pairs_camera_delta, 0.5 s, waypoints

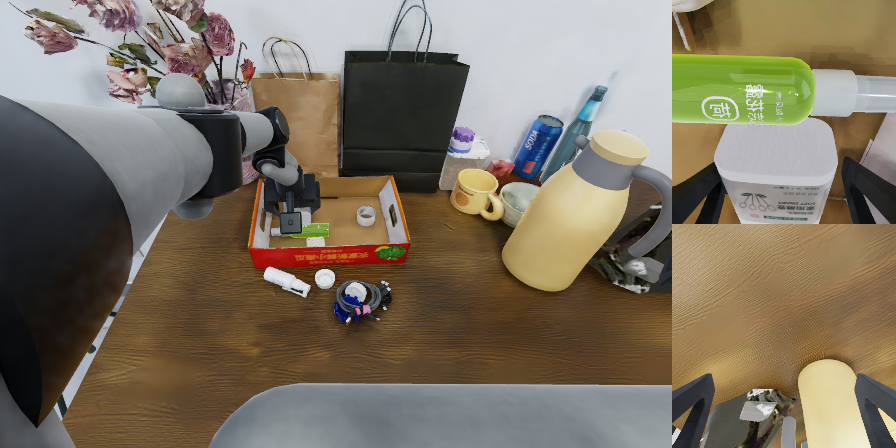R 397 72 340, -1 70 71, -86 -36 35, 89. L -94 -30 759, -1 51 86, -100 6 -5, 72. Base. Camera 554, 1 -70 -71

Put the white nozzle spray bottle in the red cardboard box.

R: position x=+0 y=+1 z=+0 rotation rx=-0.4 ry=-0.6 rz=-0.2 | L: position x=+0 y=-3 z=+0 grip=+1 | base forward=+0 left=+0 turn_left=+0.0
